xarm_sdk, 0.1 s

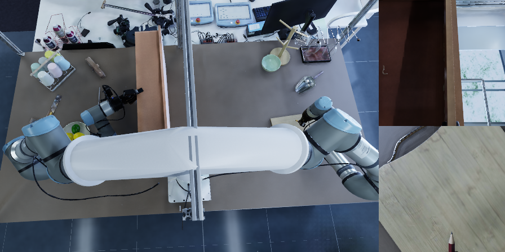R 316 -753 72, -1 -1 -100, -86 52 0, 6. L 431 223 417, 47 -88 -3, 0 -3 100, 11. Camera -170 -5 1633, 31 -1 -95, -6 -100 0
right.set_servo_cartesian([316.1, -753.2, 71.7, 179.9, -0.5, -121.1])
right.set_gripper_position(62)
left.set_servo_cartesian([431.3, 222.9, 416.7, 91.5, -1.0, 27.7])
left.set_gripper_position(103)

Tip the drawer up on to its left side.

right.set_servo_cartesian([315.9, -753.4, 71.8, 179.8, -0.4, -121.0])
right.set_gripper_position(2)
left.set_servo_cartesian([432.5, 227.8, 414.6, 90.9, -0.6, 27.7])
left.set_gripper_position(0)
